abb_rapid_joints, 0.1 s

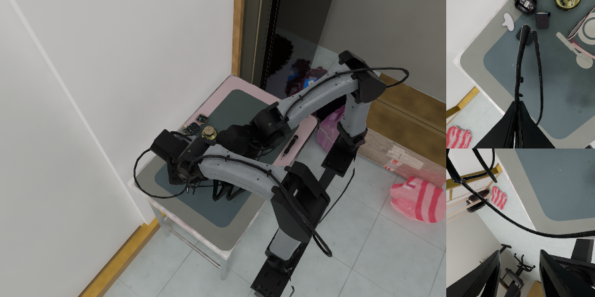R joints 57 105 80 -27 -17 94, 221 200 135, 8 65 -75, -49 -63 -60, 46. L joints 1 89 70 -51 11 45, 347 201 125, 32 -18 -93, -71 -69 -11, 5. Camera 26 499 970, 28 -43 -86, -83 -55 0
T_ROB_R: MoveAbsJ [57.3,104.8,79.8,-26.8,-16.6,94.0], vmax, fine, tool0;
T_ROB_R: g_MoveTo 46.4;
T_ROB_L: MoveAbsJ [0.6,89.4,69.9,-51.2,10.6,45.4], vmax, fine, tool0;
T_ROB_L: g_MoveTo 5.0;

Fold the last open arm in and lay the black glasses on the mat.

T_ROB_R: MoveAbsJ [55.6,104.5,74.6,-24.4,-16.4,93.2], vmax, fine, tool0;
T_ROB_R: g_MoveTo 46.8;
T_ROB_L: MoveAbsJ [0.7,89.6,70.2,-51.0,10.3,46.1], vmax, fine, tool0;
T_ROB_L: g_MoveTo 0.0;
